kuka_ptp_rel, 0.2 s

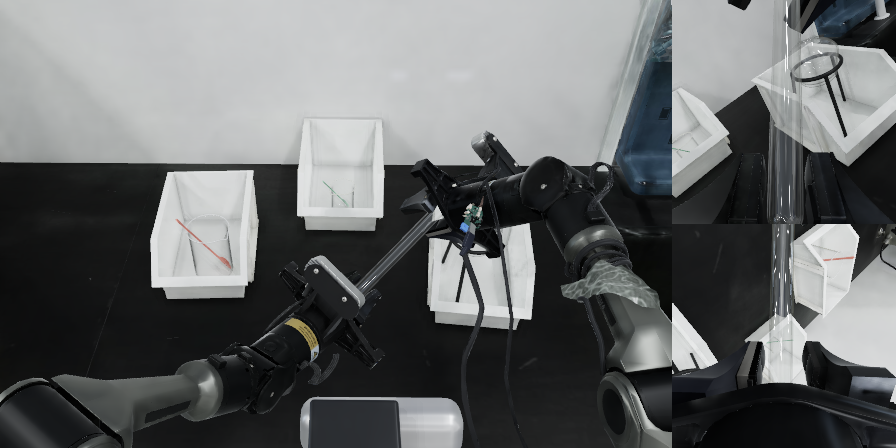R joints 9 115 -110 36 56 21, 501 -103 244, 50 58 -64, 14 68 72, 29. L joints -37 107 -61 -1 -29 21, 428 -22 182, 79 -58 -20, -60 -71 -37, 18. Camera -193 -2 843, 75 1 -66, 2 -100 0

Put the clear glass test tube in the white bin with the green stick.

R: PTP_REL {A1 0.33, A2 -0.14, A3 0.92, A4 -0.37, A5 -2.04, A6 0.14}
R: GRIP(28.2)
L: PTP_REL {A1 0.00, A2 -0.09, A3 -0.07, A4 0.00, A5 0.16, A6 0.01}
L: GRIP(9.9)
